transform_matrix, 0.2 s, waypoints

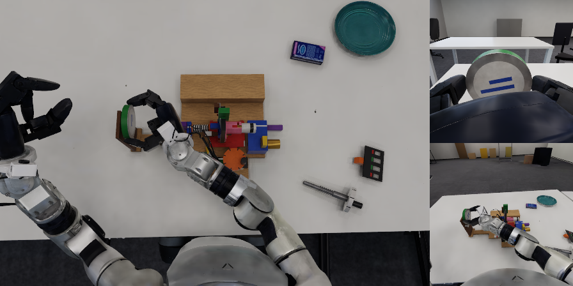R 344 218 166, -2 100 2, 100 2 0, 75, tips -23 36 119, -26 126 120, -53 46 56. L 318 262 390, 59 -79 -16, 47 18 87, 23, tips 7 68 123, 13 106 121, 51 52 62. Camera 147 23 832, 22 1 -98, 3 -100 0
right matrix: 0.000 1.000 -0.023 0.344 -0.016 0.023 1.000 0.218 1.000 0.000 0.016 0.166; gripper: 0.075; thumb: -0.023 0.036 0.119; index: -0.026 0.126 0.120; middle: -0.053 0.046 0.056
left matrix: 0.656 0.467 0.593 0.318 0.586 0.181 -0.790 0.262 -0.476 0.866 -0.155 0.390; gripper: 0.023; thumb: 0.007 0.068 0.123; index: 0.013 0.106 0.121; middle: 0.051 0.052 0.062

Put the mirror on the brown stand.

right matrix: 0.000 1.000 -0.026 0.344 -0.015 0.026 1.000 0.220 1.000 0.000 0.015 0.165; gripper: 0.060; index: -0.026 0.127 0.120
left matrix: 0.656 0.467 0.593 0.318 0.586 0.180 -0.790 0.262 -0.476 0.866 -0.156 0.390; gripper: 0.029
